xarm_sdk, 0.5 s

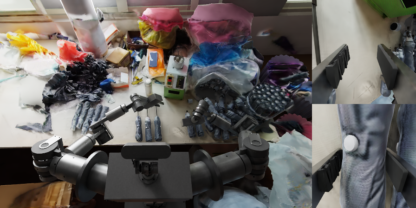R 416 -292 25, 21 2 -98, 13 -99 0, 50. L 557 -58 117, 22 -61 -76, 9 -76 64, 36. Camera -181 -44 1422, 50 2 -87, -1 -100 -2
right.set_servo_cartesian([416.3, -291.7, 25.5, 179.8, -12.1, 7.4])
right.set_gripper_position(444)
left.set_servo_cartesian([557.2, -57.9, 117.3, 139.9, -6.6, 12.2])
left.set_gripper_position(317)

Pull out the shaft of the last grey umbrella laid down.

right.set_servo_cartesian([413.0, -292.4, 48.9, 179.7, -12.1, 7.4])
right.set_gripper_position(73)
left.set_servo_cartesian([557.2, -58.0, 117.3, 140.0, -6.5, 12.2])
left.set_gripper_position(315)
